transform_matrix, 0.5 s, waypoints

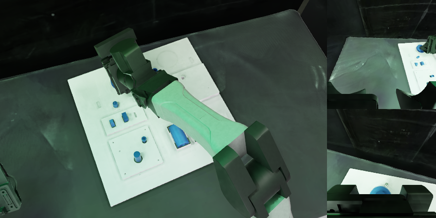R 592 -28 54, 76 24 -60, 29 -96 -1, 29. L 340 254 222, 76 1 -65, 1 -100 0, 73. Camera 157 -8 767, 40 -13 -91, -31 -95 0
right matrix: 0.576 0.291 0.764 0.592 0.164 -0.957 0.241 -0.028 0.801 -0.013 -0.598 0.054; gripper: 0.029
left matrix: 0.655 0.014 0.756 0.340 0.011 -1.000 0.009 0.254 0.756 0.002 -0.655 0.222; gripper: 0.073

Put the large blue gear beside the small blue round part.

right matrix: 0.615 0.297 0.731 0.590 0.189 -0.955 0.229 -0.032 0.766 -0.003 -0.643 0.019; gripper: 0.000
left matrix: 0.655 0.013 0.756 0.340 0.010 -1.000 0.009 0.254 0.756 0.002 -0.655 0.222
